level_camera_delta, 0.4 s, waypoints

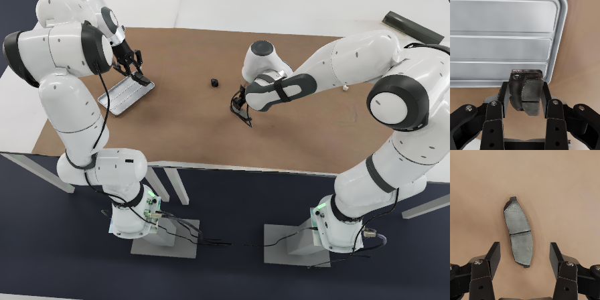R 88 903 680, -9 99 12, 76 -1 65, 58. L -393 899 835, 27 94 -22, 63 0 78, 40. Camera 969, 1 89 45, 100 -1 0

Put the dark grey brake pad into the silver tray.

R507534487502481502501 L482533508498511497460
